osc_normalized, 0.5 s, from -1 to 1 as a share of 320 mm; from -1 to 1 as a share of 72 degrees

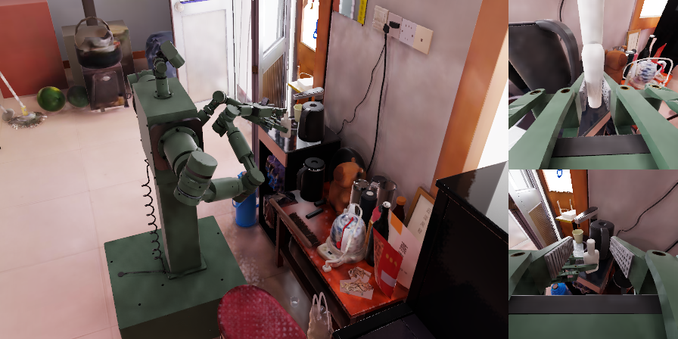R 536 145 463, 82 47 -34, 50 -87 1, 59. L 593 184 329, 74 -57 -35, -61 -79 0, 20. Camera -251 -1517 1385, 31 77 -56, 93 -37 0

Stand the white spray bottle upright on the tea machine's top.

[0.000, 0.000, 0.000, 0.000, 0.000, 0.000, -0.41, 0.012, 0.042, -0.056, 0.000, 0.000, 0.000, 1.00]
